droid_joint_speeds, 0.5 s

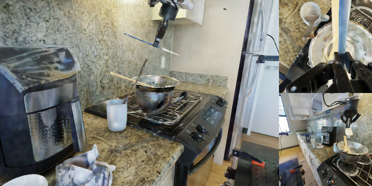R joints -65 -6 43 -112 21 120 115, 581 -153 373, 31 16 -94, 55 -84 4, 15. Camera 209 551 355, 52 -81 -25, -84 -55 2

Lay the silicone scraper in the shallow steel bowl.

[0.05, 0.34, 0.04, 0.05, -0.28, 0.23, 0.15, 1.00]
